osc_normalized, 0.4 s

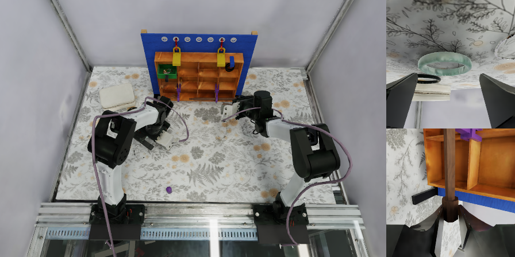R 465 -180 115, 74 49 -46, 52 0 85, 21. L 359 246 26, 16 29 -94, -86 51 1, 91. Camera -176 25 981, 50 0 -87, 0 -100 0

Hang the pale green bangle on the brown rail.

[0.000, 0.000, 0.000, 0.000, 0.000, 0.000, 0.81, 0.005, 0.016, -0.046, 0.000, 0.000, 0.000, -1.00]
